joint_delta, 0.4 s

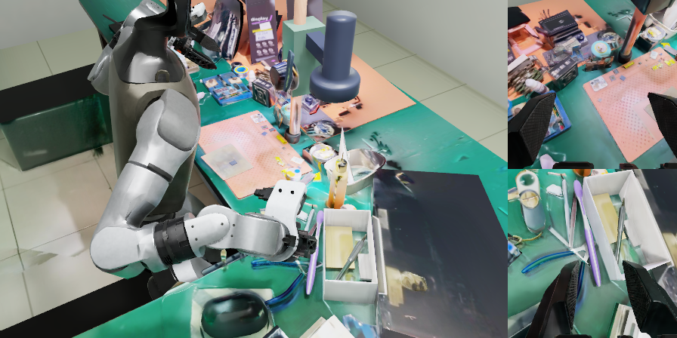R joints 35 -41 -47 -39 12 29 68, 159 -264 113, 58 35 -74, 69 -69 22, 38. L joints 20 39 71 -47 -19 71 -80, 168 275 174, 75 -33 -57, -38 -93 4, 82. Camera -66 -723 731, 23 71 -67, 95 -32 -2

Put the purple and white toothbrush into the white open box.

R500478572525424414481487
